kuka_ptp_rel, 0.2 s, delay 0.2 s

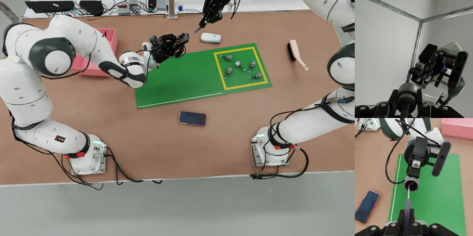R joints 21 4 8 -100 34 103 -81, 453 -119 423, -22 50 -84, 96 24 -11, 10. L joints -23 30 -18 -125 -140 84 61, 432 -39 363, 16 -82 54, 21 57 80, 30. Camera -174 26 1018, 31 -2 -95, -4 -100 1

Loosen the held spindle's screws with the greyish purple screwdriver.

R: PTP_REL {A1 0.22, A2 -1.40, A3 0.32, A4 -1.81, A5 -0.36, A6 2.34, A7 -2.56}
R: GRIP(0.3)
L: PTP_REL {A1 0.73, A2 0.40, A3 -0.74, A4 0.30, A5 0.43, A6 0.24, A7 -6.02}
L: GRIP(0.0)
